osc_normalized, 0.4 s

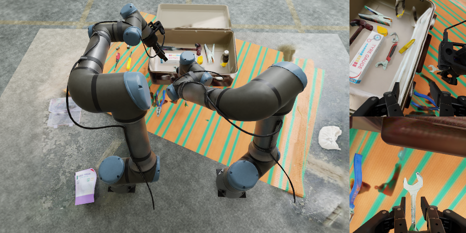R 500 -32 64, 0 0 -100, 16 -99 0, 31. L 638 93 248, 1 -50 -87, -92 -34 18, 60. Camera -173 -10 1034, 47 3 -88, 4 -100 -1

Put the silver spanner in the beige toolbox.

[0.123, -0.126, 0.476, 0.000, 0.000, 0.000, 1.00, 0.000, 0.000, 0.000, 0.000, 0.000, 0.000, -0.37]
